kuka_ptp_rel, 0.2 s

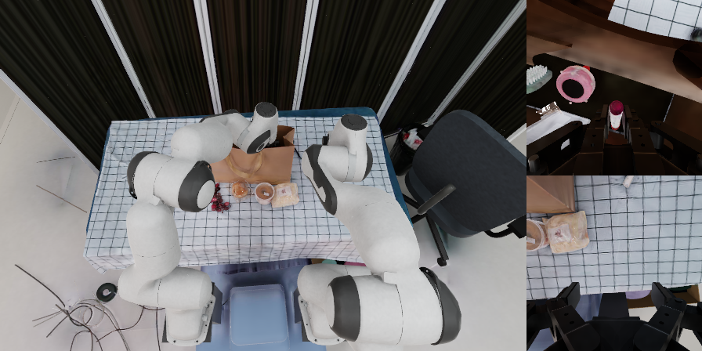R joints -4 -30 2 -151 1 122 -47, 373 -264 281, 0 0 -100, -3 -100 0, 81. L joints -7 25 -21 -112 19 140 -100, 574 -30 143, 11 1 -99, 26 -97 2, 15. Camera -128 -19 1227, 48 -1 -88, 0 -100 0

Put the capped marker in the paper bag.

R: GRIP(80.8)
L: PTP_REL {A1 0.08, A2 0.01, A3 -0.07, A4 0.02, A5 -0.17, A6 -0.05, A7 0.10}
L: GRIP(32.0)
